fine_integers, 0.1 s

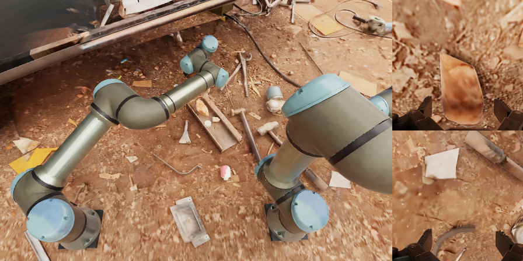R 298 -695 154, 1 0 -100, 39 92 1, 88. L 820 -56 24, 35 25 -90, -57 82 0, 86. Camera -126 -39 936, 52 -2 -86, -3 -100 0
29767,-69466,15417,6276,30721,84,8758,82028,-5588,2361,-8157,25921,1881,8647

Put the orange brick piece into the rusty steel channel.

29771,-69477,15415,6294,30720,90,8760,81954,-5667,1815,-8155,25927,1887,8288
